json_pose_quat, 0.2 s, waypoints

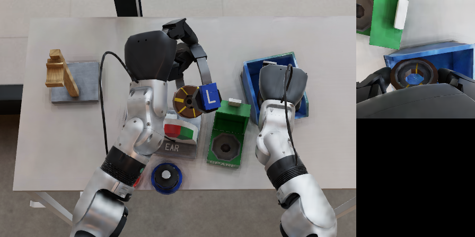R 423 -190 69, 8 9 -99, 100 2 8, 62, tips -28 50 130, -30 122 127, -56 47 56. L 453 -32 241, 44 -65 -62, 80 -2 59, 9, tips 9 70 123, 6 83 127, 44 34 51. Camera 39 1 1029, 34 -1 -94, -3 -100 0
{"right": {"position": [0.423, -0.190, 0.069], "rotation": [0.005, -0.696, -0.715, -0.061], "gripper": 0.062, "thumb": [-0.028, 0.050, 0.130], "index": [-0.030, 0.122, 0.127], "middle": [-0.056, 0.047, 0.056]}, "left": {"position": [0.453, -0.032, 0.241], "rotation": [0.437, 0.714, 0.547, -0.028], "gripper": 0.009, "thumb": [0.009, 0.070, 0.123], "index": [0.006, 0.083, 0.127], "middle": [0.044, 0.034, 0.051]}}

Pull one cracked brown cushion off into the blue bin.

{"right": {"position": [0.426, -0.194, 0.073], "rotation": [0.000, -0.700, -0.711, -0.063], "gripper": 0.046}, "left": {"gripper": 0.000, "thumb": [0.009, 0.071, 0.122], "index": [0.007, 0.084, 0.127]}}
